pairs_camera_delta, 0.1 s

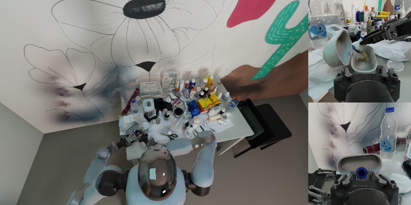R -152 247 1407, -63 -38 68, 76 -48 44, 29. L -180 299 1443, 69 -33 65, 67 64 -38, 61. Camera 1410, 1 -53 -85

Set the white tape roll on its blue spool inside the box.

R: position x=-4 y=-6 z=-12 rotation rx=-0.2 ry=-0.2 rz=-9.9 grip=-11 | L: position x=+0 y=+0 z=+0 rotation rx=+0.0 ry=+0.0 rz=+0.0 grip=-15
